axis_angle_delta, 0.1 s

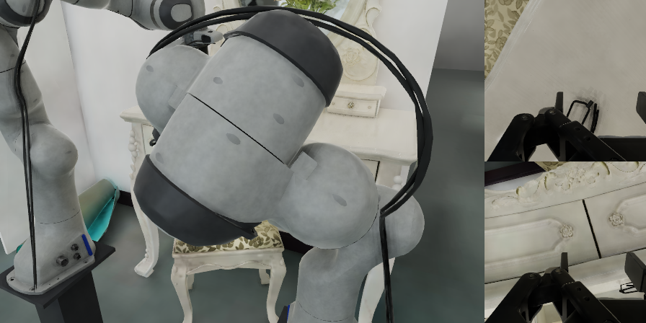R 321 -24 750, 76 6 -64, 10 97 21, 60. L 498 191 832, 12 -3 -99, 72 69 7, 74. Camera -506 -416 1098, 83 38 -41, 41 -91 0

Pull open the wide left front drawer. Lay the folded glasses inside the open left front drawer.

right position: 0.8 8.6 -2.1; rotation: 0.95 -0.29 0.07 6.9; gripper: 6.0
left position: 3.8 -4.9 0.0; rotation: 0.12 0.44 -0.89 10.3; gripper: 7.5
